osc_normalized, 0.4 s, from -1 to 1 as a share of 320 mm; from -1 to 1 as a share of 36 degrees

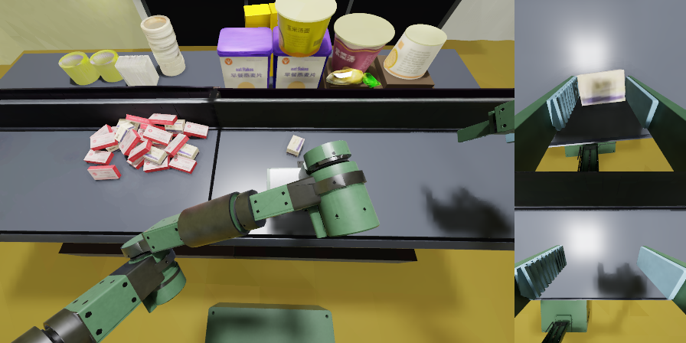R 624 -408 191, 37 0 -93, -1 -100 0, 86. L 563 -61 41, 24 -7 -97, -1 -100 7, 54. Base. Head 14 41. Camera 365 34 520, 46 3 -89, 2 -100 -2

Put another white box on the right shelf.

[0.000, 0.000, 0.000, 0.000, 0.000, 0.000, -1.00, 0.001, -0.001, -0.013, -0.003, -0.003, 0.002, -0.11, 0.000, 0.000, 0.000, 0.000, 0.000]
